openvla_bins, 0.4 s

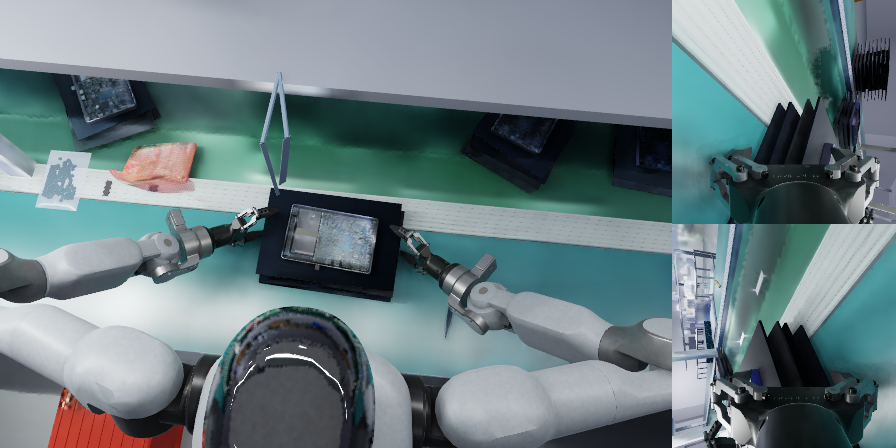R 146 35 1235, -60 -46 66, 32 62 72, 102. L -159 -9 1248, 75 -26 61, 43 -51 -74, 102. Camera 1228, 1 -32 -95

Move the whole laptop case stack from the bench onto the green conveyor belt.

120 128 130 128 128 128 255 137 133 129 128 128 128 255
